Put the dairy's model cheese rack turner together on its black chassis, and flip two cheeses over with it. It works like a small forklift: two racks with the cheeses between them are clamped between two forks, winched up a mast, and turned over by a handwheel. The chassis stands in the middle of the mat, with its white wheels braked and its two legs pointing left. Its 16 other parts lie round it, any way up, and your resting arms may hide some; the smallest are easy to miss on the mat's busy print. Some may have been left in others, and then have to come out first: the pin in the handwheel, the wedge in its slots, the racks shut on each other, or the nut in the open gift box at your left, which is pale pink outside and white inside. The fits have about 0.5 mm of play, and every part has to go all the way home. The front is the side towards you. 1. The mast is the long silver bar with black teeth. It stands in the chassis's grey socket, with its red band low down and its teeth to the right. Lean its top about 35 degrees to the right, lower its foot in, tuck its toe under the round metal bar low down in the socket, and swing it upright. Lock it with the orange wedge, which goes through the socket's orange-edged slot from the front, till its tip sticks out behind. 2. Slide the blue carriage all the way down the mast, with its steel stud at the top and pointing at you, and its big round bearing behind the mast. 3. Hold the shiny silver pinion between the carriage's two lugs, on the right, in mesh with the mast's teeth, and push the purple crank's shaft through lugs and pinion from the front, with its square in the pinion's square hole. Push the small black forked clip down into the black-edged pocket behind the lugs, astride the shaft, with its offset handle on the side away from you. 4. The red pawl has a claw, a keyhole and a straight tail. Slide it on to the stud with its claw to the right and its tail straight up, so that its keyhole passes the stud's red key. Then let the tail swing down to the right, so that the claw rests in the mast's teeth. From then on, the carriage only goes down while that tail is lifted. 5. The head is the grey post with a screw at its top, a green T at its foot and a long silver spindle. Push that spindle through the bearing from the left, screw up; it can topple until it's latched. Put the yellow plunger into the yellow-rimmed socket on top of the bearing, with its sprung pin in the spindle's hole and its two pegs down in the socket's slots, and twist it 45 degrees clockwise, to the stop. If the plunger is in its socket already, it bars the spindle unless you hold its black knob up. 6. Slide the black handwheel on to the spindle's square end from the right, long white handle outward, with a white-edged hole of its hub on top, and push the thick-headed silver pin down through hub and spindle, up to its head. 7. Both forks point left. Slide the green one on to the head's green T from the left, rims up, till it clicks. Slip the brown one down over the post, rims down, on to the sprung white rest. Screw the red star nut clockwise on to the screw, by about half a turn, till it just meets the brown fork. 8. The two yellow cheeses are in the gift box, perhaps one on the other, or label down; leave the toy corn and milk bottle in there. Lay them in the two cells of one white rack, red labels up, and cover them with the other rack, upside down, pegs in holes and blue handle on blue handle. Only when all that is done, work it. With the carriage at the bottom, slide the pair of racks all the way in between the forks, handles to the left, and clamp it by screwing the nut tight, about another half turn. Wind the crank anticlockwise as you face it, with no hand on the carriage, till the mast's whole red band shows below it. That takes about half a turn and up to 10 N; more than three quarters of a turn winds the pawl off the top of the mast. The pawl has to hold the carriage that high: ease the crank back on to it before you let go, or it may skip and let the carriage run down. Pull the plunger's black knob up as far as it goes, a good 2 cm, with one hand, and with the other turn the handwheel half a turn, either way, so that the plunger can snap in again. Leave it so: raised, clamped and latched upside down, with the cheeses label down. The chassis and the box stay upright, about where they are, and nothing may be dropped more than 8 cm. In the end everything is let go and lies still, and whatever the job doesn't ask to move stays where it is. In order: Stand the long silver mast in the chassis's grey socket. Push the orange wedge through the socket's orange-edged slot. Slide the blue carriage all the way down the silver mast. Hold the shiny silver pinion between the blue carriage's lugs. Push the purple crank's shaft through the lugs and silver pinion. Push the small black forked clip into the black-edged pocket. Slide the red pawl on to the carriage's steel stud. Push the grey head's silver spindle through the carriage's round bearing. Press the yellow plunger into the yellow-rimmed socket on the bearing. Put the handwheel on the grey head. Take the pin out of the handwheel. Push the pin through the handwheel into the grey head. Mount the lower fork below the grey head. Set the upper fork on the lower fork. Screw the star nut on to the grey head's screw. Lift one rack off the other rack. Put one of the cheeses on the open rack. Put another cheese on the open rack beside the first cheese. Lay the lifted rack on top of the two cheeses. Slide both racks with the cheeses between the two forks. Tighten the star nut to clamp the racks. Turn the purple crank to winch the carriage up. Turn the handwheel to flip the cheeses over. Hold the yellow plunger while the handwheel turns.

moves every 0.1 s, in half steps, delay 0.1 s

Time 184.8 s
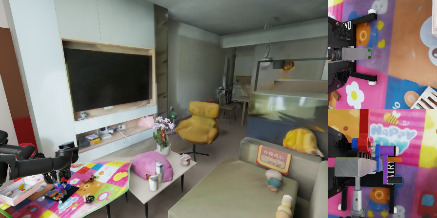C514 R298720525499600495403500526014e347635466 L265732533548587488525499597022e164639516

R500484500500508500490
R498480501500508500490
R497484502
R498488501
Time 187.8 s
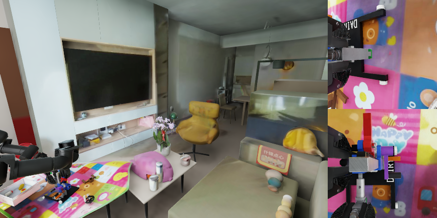C514 R298714525499600495405500531014e349633466 L272731532547587488529498596022e170641518

L511500499
L512498498
L509500500
L504500500
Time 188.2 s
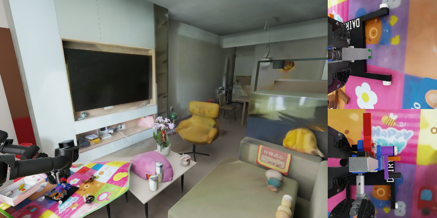C514 R298714525499600495405500531014e349633466 L275731531547587488529498596022e171641519

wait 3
L500498500
L502498499
L507498496
L511498496
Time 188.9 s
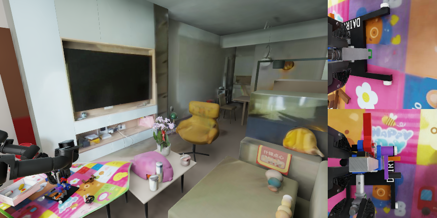C514 R298714525499600495405500531014e349633466 L275731531547587488528498596022e172641519

L511498496
L510500497
L511500499
L510500497
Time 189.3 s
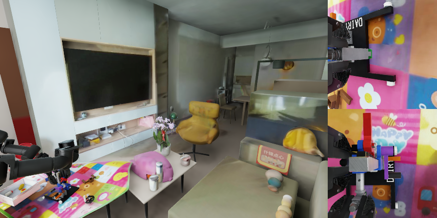C514 R298714525499600495405500531014e349633466 L277731531547587488529497596022e173642519

L505500497
hold
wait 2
L506502499
L511502496
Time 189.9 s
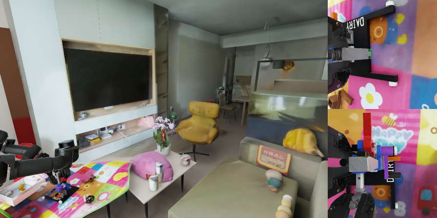C514 R298714525499600495405500531014e349633466 L278731530547587488529497596022e174642520

L513502495
L514502497
L513502495
L513502495
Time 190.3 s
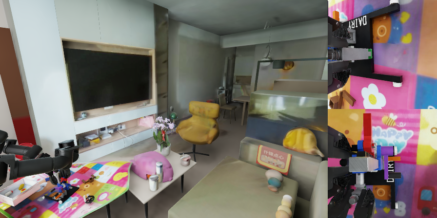C514 R298714525499600495405500531014e349633466 L281731529547587488529497596022e177643520

L511502496
L510502497
L510502497
L510502497
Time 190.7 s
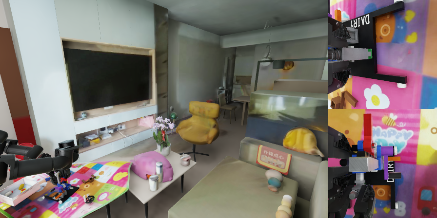C514 R298714525499600495405500531014e349633466 L283732529547587488529497596022e179644521

L507500496
hold
hold
hold
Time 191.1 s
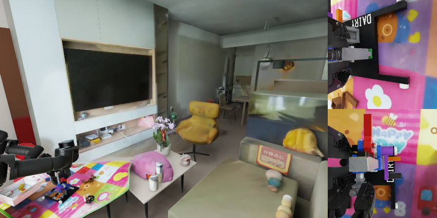C514 R298714525499600495405500531014e349633466 L284732529547587488529497596022e180644521

hold
L510502497498498501490
L518502495
L513502495
R500502500 L510502497
L510504497
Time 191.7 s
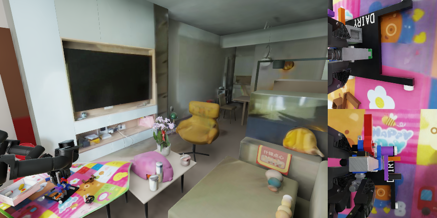C514 R298714525499600495405500531014e349633466 L287732528547587488528498596022e182645521

L510502497
R500504500
R500504500
R498506501
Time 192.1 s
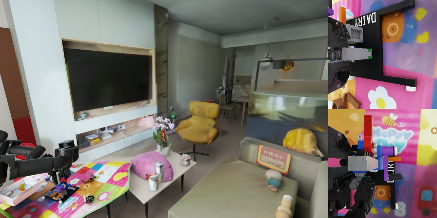C514 R298714525499600495405501531014e349633466 L288732527547587488528498596022e183645521

R498508501
R498510501
R499508498
R499506498
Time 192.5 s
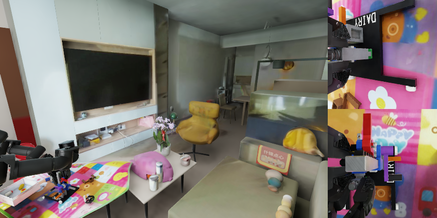C514 R298716525499600495405501531014e348634466 L288732527547587488528498596022e183645521

R497506499
R497506499
R498504501
hold
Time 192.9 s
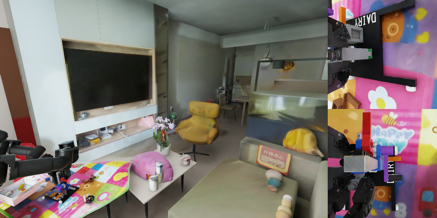C514 R298717525499600495405501531014e348634466 L288732527547587488528498596022e183645521

hold
hold
R497504499
R497510499
R497512499
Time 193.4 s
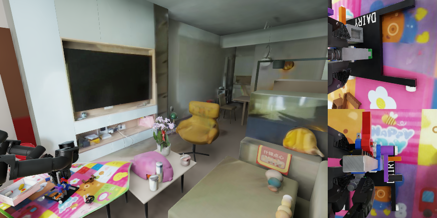C514 R298718525499600495405501531014e348635466 L288732527547587488528498596022e183645521

R500508500
R500506500500504500490
R497508499500506500490
R499506498
